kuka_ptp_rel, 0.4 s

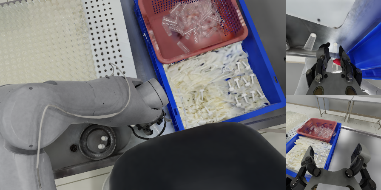R joints -95 -70 150 -119 -13 -47 73, 354 -446 251, 90 36 -25, 37 -93 1, 121. L joints -28 -94 46 -101 -130 37 3, 244 -18 31, -20 -7 -98, 33 -94 0, 26. Camera 189 28 936, 17 -4 -98, -21 -98 0

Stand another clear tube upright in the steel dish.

L: PTP_REL {A1 1.94, A2 -1.19, A3 0.73, A4 1.74, A5 0.35, A6 -0.67, A7 0.18}
L: GRIP(26.7)
